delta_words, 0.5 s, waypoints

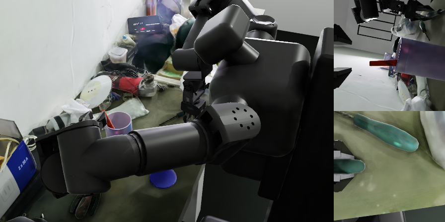R 100 977 1063, 0 100 -1, 84 0 -54, 25. L -217 741 844, 26 11 96, -95 19 24, 39. Camera 996, 0 65 76, 100 0 0

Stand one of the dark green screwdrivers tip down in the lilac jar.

R left 3 up 68 near 4 tipnear 2 cw 3 tipright 2 close 25 L right 0 tipaway 0 open 1
